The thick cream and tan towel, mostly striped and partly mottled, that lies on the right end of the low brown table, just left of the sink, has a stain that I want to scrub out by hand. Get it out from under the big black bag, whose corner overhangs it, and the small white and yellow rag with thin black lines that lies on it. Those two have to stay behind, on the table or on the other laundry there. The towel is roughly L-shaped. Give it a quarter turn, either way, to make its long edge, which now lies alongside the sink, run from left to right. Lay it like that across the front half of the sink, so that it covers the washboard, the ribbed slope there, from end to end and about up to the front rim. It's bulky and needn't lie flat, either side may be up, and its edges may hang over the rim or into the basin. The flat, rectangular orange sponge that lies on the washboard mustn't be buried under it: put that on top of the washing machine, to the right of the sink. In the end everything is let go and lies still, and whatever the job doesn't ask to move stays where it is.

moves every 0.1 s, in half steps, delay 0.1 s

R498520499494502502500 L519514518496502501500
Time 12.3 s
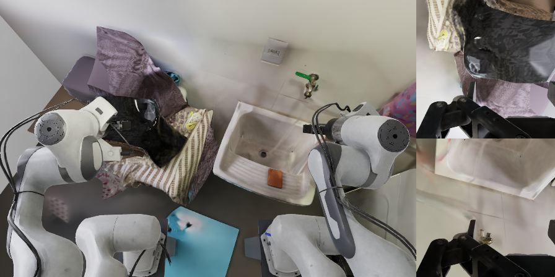C565 R600691351500587550400499501088e582649201 L418692353500587549400501500087e431648203

R495540495488502501500 L537528536492504502500
R495554495482504503500 L556540555490506501500
R493560496480506503500 L568546569488506501500
R493558496478506502500 L572546576485504500500
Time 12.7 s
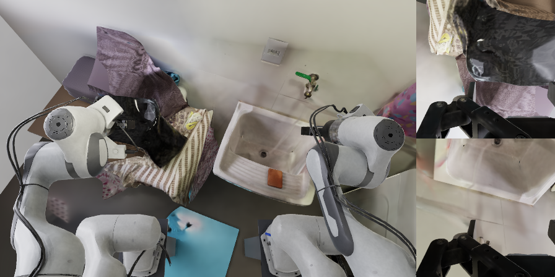C565 R599696350499589546400498502088e582648202 L421696356500589546400499502087e430644207

R493540498484506500500 L553528560489502499500
R493544496482506501500 L554524562489502499500
R493548496480506501500 L556524564490504501500
R492558494476506502500 L564530570490504501500
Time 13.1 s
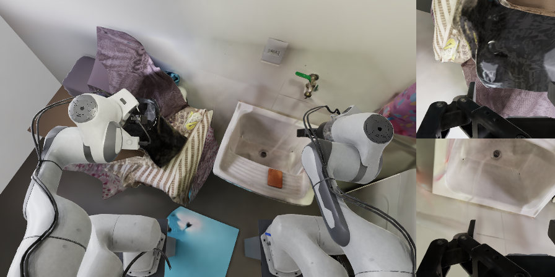C565 R598704350499592539400498503088e582644206 L429702364501592540400498505087e429635218

R495546495482506503500 L552522556492502500500
R495548495480506503500 L555526560491502498500
R493552496480506503500 L559528565489502499500
R490558494478506504500 L567532571489504499500
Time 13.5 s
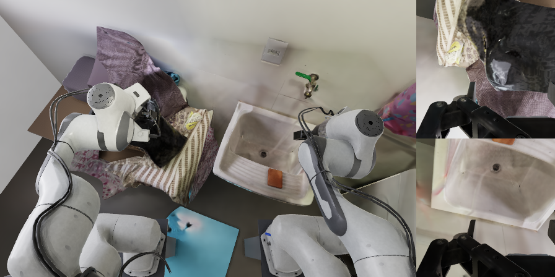C565 R598711349499595530400497505088e582640210 L436707370500594535400497508087e429629229

R491544496482506503500 L555524558491502498500
R491546496482506503500 L558528561491502498500
R489550497480506503500 L561530564491502498500
R487556497478508504500 L569532571489504499500
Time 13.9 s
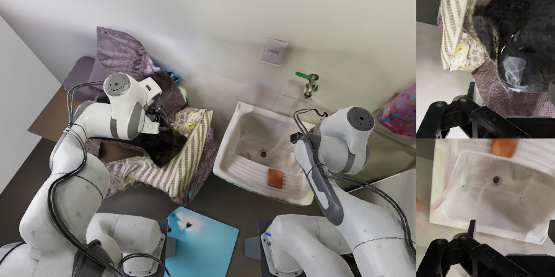C565 R597718348499597523400497507088e582637215 L442712377500595531401497510087e430624240

R489544499482506503500 L557524557491502498500
R489546499482506503500 L558526561491502498500
R488548501482506503500 L561530564491502498500
R488554501481508505500 L569534571489504499500
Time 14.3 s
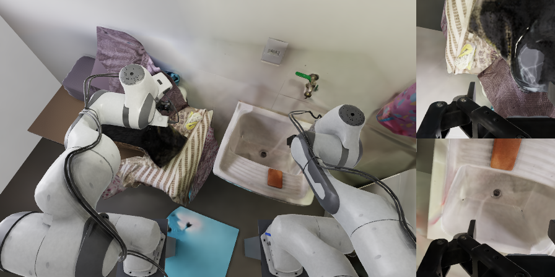C565 R596727346498599513400497509088e582632222 L450718384500597525401497513087e432622255

R489542505486506504500 L557524557491502498500
R489544507485506504500 L557530559491502498500
R488548509484506502500 L560534561490502501500
R486554508482508503500 L565538565488504501500
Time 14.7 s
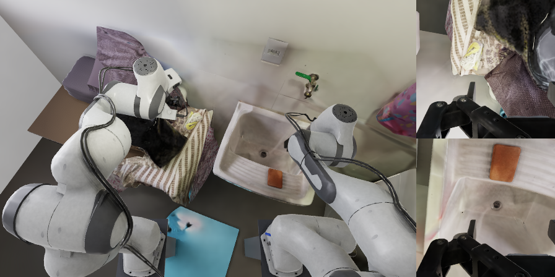C565 R595734344497600505401497511088e583628229 L457723392501598521401497515087e434621267

R487540512486506504500 L553528550490502501500
R487542514486506504500 L549536551490502501500
R487546514486506504500 L547542552488502503500
R486554510484508502500 L552550556488504503500
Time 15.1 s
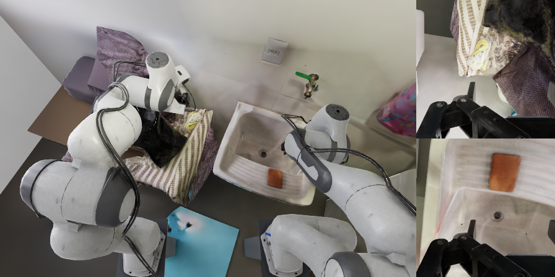C565 R594741343497600498401497513088e583626236 L464728398502598517402499518087e436623278

R487540512488506503500 L541536545490504503500
R487544512488506503500 L539546545490504503500
R487546512488506503500 L537552544491504505500
R486554508488506503500 L540562547489504505500
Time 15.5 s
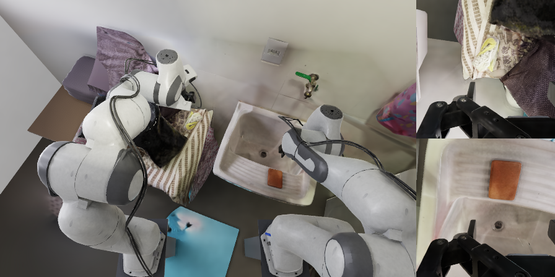C565 R594748342496600492401497515088e584623245 L470736404502599513402500520087e438626289

R487542512490506503500 L533546537491504505500
R486546510490506503500 L530554535491504505500
R486550510490506501500 L526560534493504504500
R486556508490508501500 L526572534493504504500
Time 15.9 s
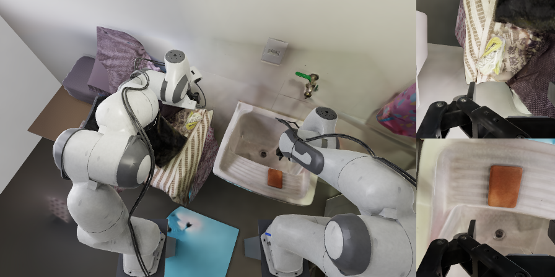C565 R593756341494599486402497517088e585622254 L475746409501600508403500523087e441631301

R488544509492506502500 L520554528495502503500
R488546507492506502500 L520560528497504503500
R487550506494506502500 L518566528497504503500
R486556504494506502500 L517576531
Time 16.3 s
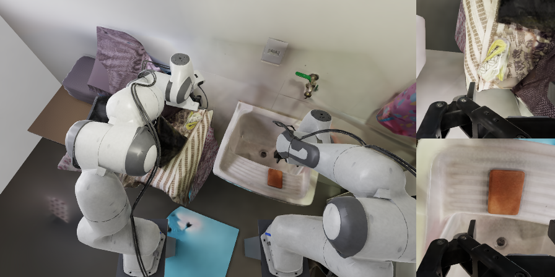C565 R592763339494598482402497519088e586621262 L477757411500600504403500524087e443636309

R487544506496506501500 L516558527
R488546503496506501500 L514564527500504500500
R488544501496506501500 L514562527500504500500
R488542501498506501500 L512562528500506500500
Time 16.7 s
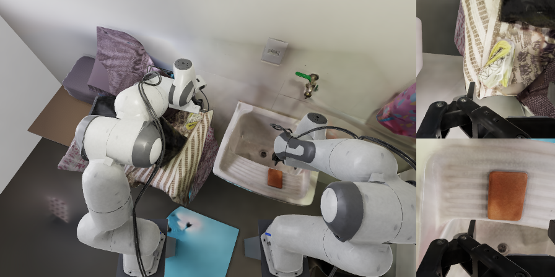C565 R592770339493598479402497520088e586622270 L478768413500600501403500525087e444642316

R488540501 L511558526501506502500
R488530503 L511540524501506502500
R488526501498504501500 L510532522502506501500
R488522501 L510524522502506501500
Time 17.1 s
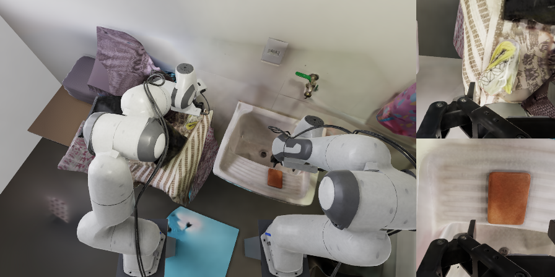C565 R591775338493597478402498521088e586622275 L479777415500600499403500526087e445647321

R488520501 L507520519502506501500
R488520503 L507518519502506501500
R488518503 L505516517502506501500
R490518503501504502500 L505514517502506501500
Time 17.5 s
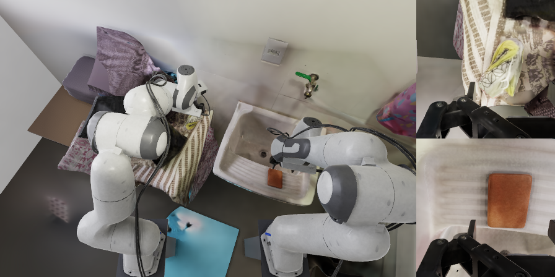C565 R591778337493597477402498521088e587623278 L479781416500600499404501527087e446650323

R490516503 L505514517502506501500
R490516503 L505514517502506501500
R490512503 L504510515502506501500
R491508505 L504504515504506501500
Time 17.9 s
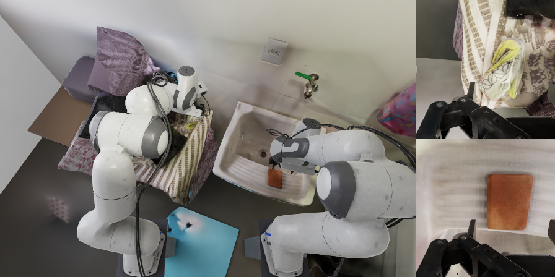C565 R591780337492597477403498522088e587623281 L480784416500600498404501527087e446651325

R491504505 L504498514504506501500
R491502505 L503494512504506501500
R491502505 L503494512504504501500
R491502505 L503494512
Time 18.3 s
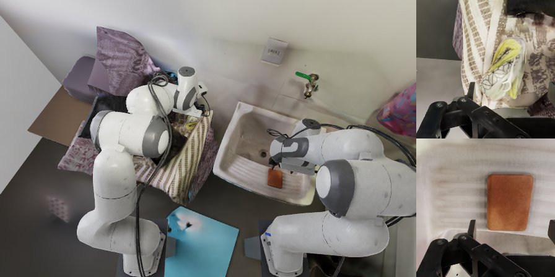C565 R590780337492597477403498522088e587623281 L480784417500600498404501528087e446652325

R493502504 L502494508
R496502501 L502496506
hold
hold
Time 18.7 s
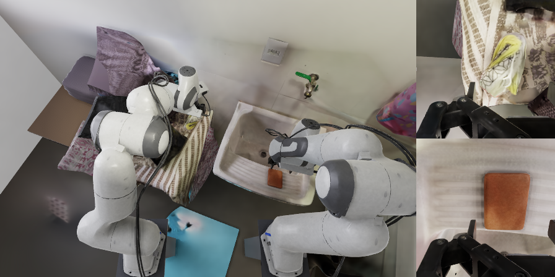C565 R589781337492597478403497523088e586623282 L480784418500600500404500529087e447652325

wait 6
R498516494500502500500 L498518499500510500500
R496532486 L496536499498520501500
R492554479 L492564500498530501500
R491568473 L490584501500532500500
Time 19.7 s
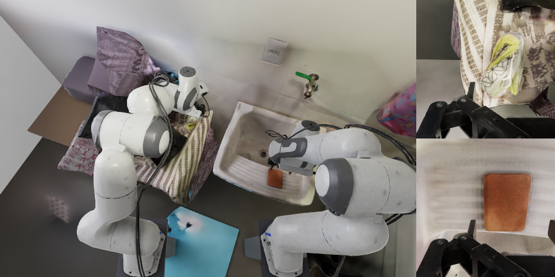C565 R589782337492597478403497524088e586624283 L480785418500600500406500533087e447653326

R490562478 L493580504499526498500
R493558483 L495574505499518498500
R493548489 L498560509499510498500
R496540493 L500550508499506498500
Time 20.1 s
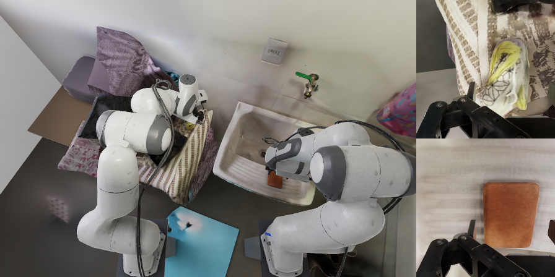C565 R588791333492597478403497524088e586627292 L479797417499600500411499547087e447659330

R495534495 L500540508
R498524499 L500530508
R498520501 L500524508
R499516502 L500520506
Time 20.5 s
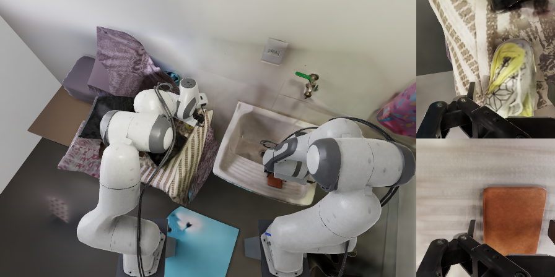C565 R588796331492597478403497524088e586629297 L479803417499600500412499548087e447663332

R497516503 L500520506
R497516503 L499522504
R497518503 L499524502
R499516504 L499528502
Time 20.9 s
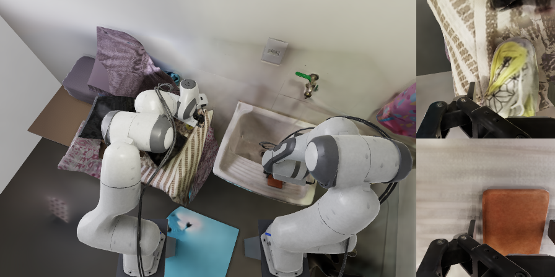C565 R587798331492597478403497524088e586630300 L479805418499600500413499549087e448665333

R499512504 L498524501
R502508506 L496522501
R500504508 L494518502
R501502510 L492516502
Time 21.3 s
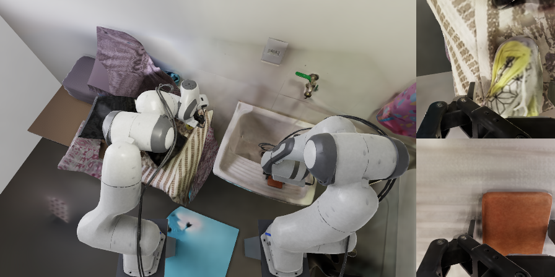C565 R587799330492597478403498524088e586631302 L480807418499600500413499549087e448666334

R501502510 L492514502
R503502510 L492514500
R502502506 L492512500
L494510500
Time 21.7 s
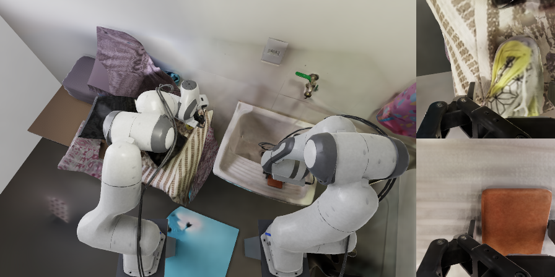C565 R587800331492597478403497524088e586631302 L480807418499600500413499549087e448666334

L494508500
L494506500
hold
hold
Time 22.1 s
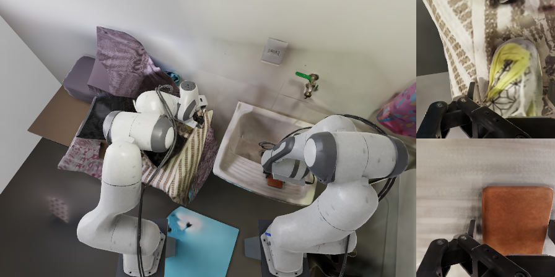C565 R587800331492597478403497524088e587632303 L478809418499600500412499548087e448667335

L506492500
L508490500
L508490500
L506490498
L506490498
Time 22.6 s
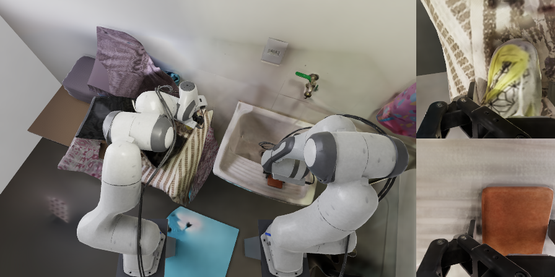C565 R587800331492597478403497524088e587632303 L478809418500600500412500548087e447668335

L503492497
L503492497
L501494496
L501494496
L501494496
L501494496
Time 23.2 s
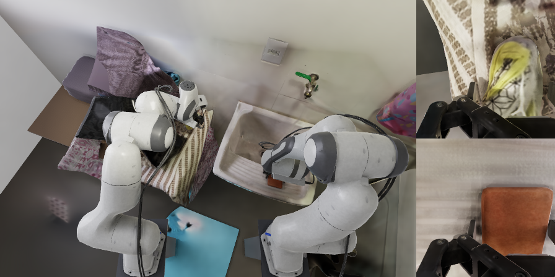C565 R587800331492597478403497524088e587632303 L479809419500600500412500548087e447667335

L498496494
L498498494
R500498500500500500460 L498500494498502501460
R500498500500500500460 L498500494498502501460
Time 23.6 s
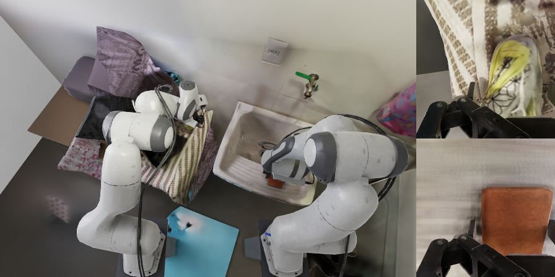C565 R587800331491597478403497524086e587632302 L479808419500600500412500548086e447667335

R499500498499500498460 L499500496500500500460
R500504492498500499460 L499500496500500500460
R501508487496500499460 L499500498500500500460
R501508487498500499460 L498500499500500500460
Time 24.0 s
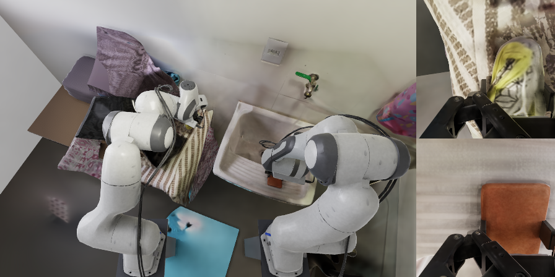C565 R587799333491597479403497524064e587631301 L479808418500600500413500549062e447667335

R501508487498500499460 L498500499500500500460
R501508487 L498500499500500500460
R501508487
R501508487
R501508487
R501508487
R501508487
R501508487
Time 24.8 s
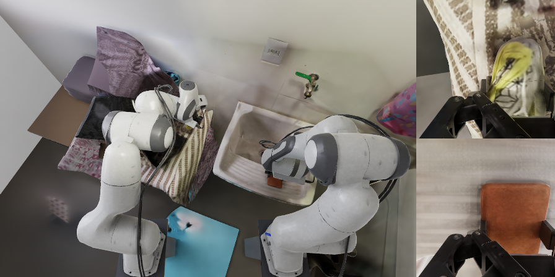C565 R587799333491597479403497524064e587631301 L479808418500600499413500549062e447666334

R501508487
R501508487
R501508487
R501508487
R501508487
R501508487
R501508487
R501508487
R501508487
R501508487
R501508487
R501508487
R501508487
R501508487
R501508487
R501508487
R501508487
R501508487
R501508487
R503480495 L501472502
R507450502 L501444502
R510404514 L500402500
R513362532 L500372492
R525330547508506498490 L498350484496498501490
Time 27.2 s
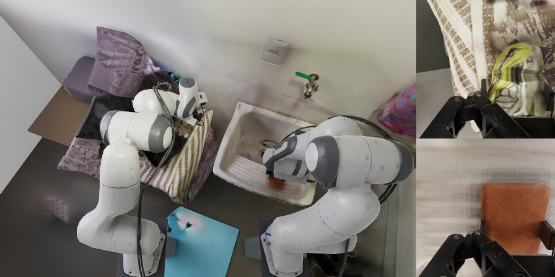C565 R588797331491596475403497523064e586630299 L479803420500600501413499549062e447664333

R522358544512506497490 L497386480
R533356537513510494490 L495388474496494499490
R554362525514514492490 L495388472497490497490
R579358518516520490490 L492376471499486496490
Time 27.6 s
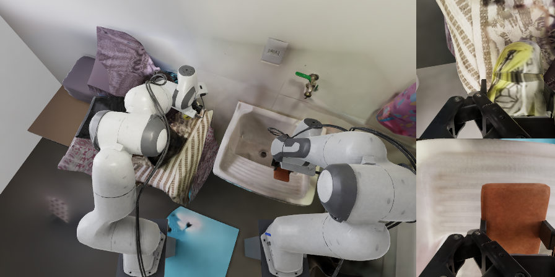C565 R591777335491597476403497525064e587623276 L478782421499600503413498549062e445652325

R607360513522528488490 L490360472501482496490
R624362506525532487490 L490350470503478495490
R633372495525534485490 L489346468505474495490
R635382485525534485490 L489348466505472495490
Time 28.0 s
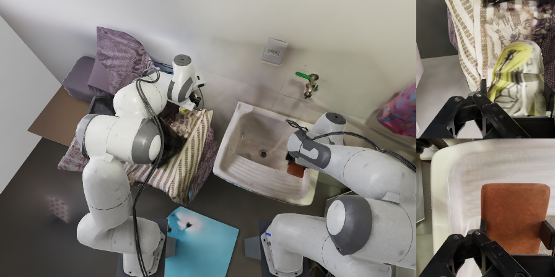C565 R605760337492598483407499537064e587622258 L476762420500600506410497543062e443642316

R622404476521530486490 L489368466505474495490
R611422472517524487490 L490386470503476495490
R599436469513520488490 L493402473503478495490
R573452478510514491490 L496434478500482494490
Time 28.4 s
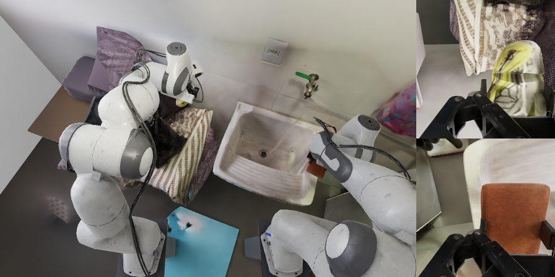C565 R622749333495600492413499550064e583623244 L474741418501599512406497534062e441633304

R572456476508512492490 L493436483500482494490
R580458472508510492490 L490432486500482494490
R594456466508510492490 L485420490500480494490
R580458474508508492490 L489434490501482496490
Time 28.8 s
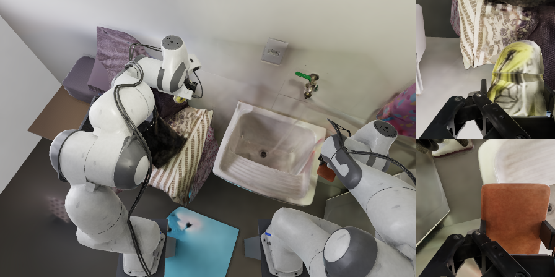C565 R631746329496600495417499556064e581624240 L472731417501599514404497529062e439630298

R583458471506506492490 L484430494500482494490
R589458468506506492490 L479428499502480493490
R600458463506508492490 L472422503502478493490
R585460469504506493490 L478438504502482493490
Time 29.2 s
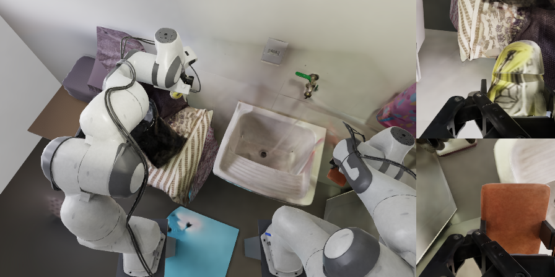C565 R641744324497600498421499561064e580625238 L469721417501598517403497523062e438627293

R586464466504504493490 L473438509502482493490
R590466463502504493490 L469438515502482491490
R601468458502506493490 L460434521502480491490
R588470466500504494490 L470446518502482491490
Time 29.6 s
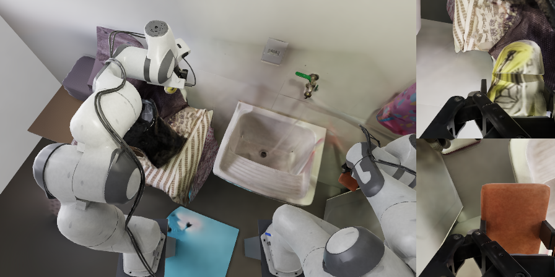C565 R651742318497600500423498564064e580625238 L463712418501598521401498516062e437626289

R592474463500504494490 L465448524502482491490
R595476460498504494490 L460452527501482489490
R605478453498504494490 L449450534503482489490
R592478463498504494490 L460460529502484491490
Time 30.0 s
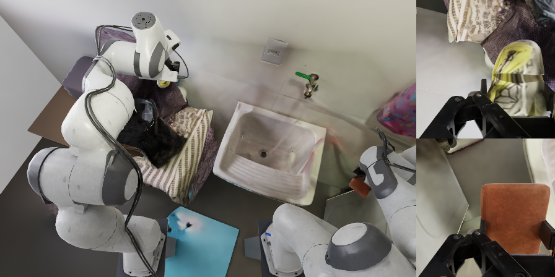C565 R660741312497600501426497567064e581625239 L455705421502597524400500509062e435625287

R595478460498504494490 L455466533502486491490
R599480459498504494490 L454470535501486489490
R607480453498504492490 L443470542501486489460
R593480461498502492490 L457476539500490492460
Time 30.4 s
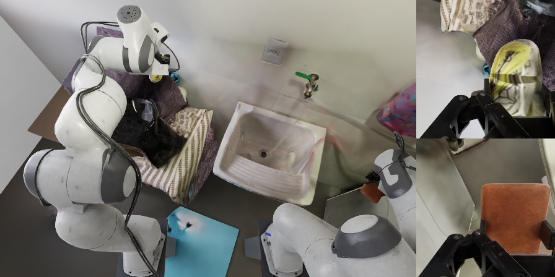C565 R670740306497600501429497570064e584624242 L446700425502596528400502502055e434625287

R597480459498502492490 L452482544502492491460
R601482458498504494490 L451488550501492489460
R610482454500504494490 L441490557501490489490
R594482464500504494490 L454494554502492491490
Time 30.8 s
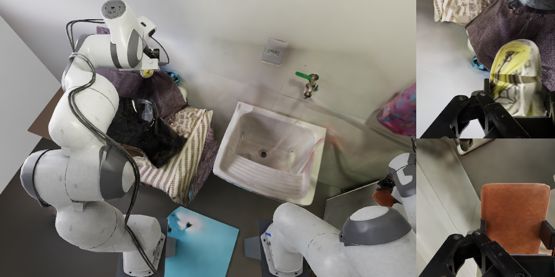C565 R680740299497600500431498572064e588623246 L437697428503595530400504497055e432625289

R596482466500504494490 L451494557502492491490
R600482465502504493490 L450494561504492491490
R611482460502506493490 L441492566504492491490
R596482466502504493490 L453494558504494491490
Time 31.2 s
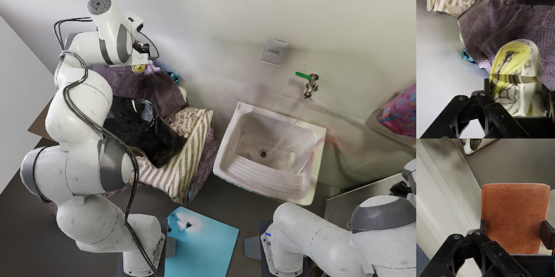C565 R688740294497600499433499574064e592623250 L429696432503595531400506493055e431626291

R598482465500504494490 L450496561504494491490
R602482464500504494490 L447496564504494491490
R611482458500506494490 L438494569506492490490
R596484464500504494490 L452496561504494491490
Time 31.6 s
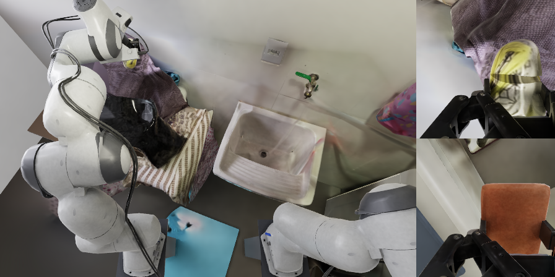C565 R698740288497600500435498576064e597622255 L419695437504594534401508489055e429628296

R599484461498504492490 L448496562504494491490
R601484458498504494490 L447496564504492491490
R610482454498504494490 L440496568504492491490
R595482460498502494490 L453498558502494493490
